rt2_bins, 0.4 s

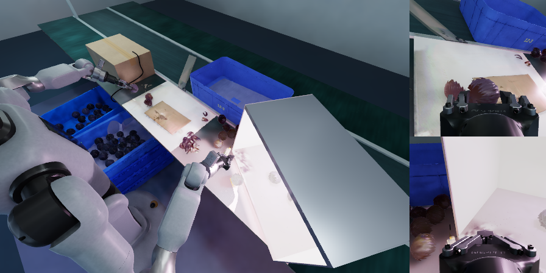R 556 -360 132, 85 -15 -51, -18 -98 -1, 0. L 539 459 150, 60 -56 -57, -38 -83 41, 55. Camera 139 -503 872, 45 37 -81, 65 -76 1

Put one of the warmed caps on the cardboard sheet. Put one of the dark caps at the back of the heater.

0 113 122 123 128 132 111 153 128 129 128 128 128 128 219
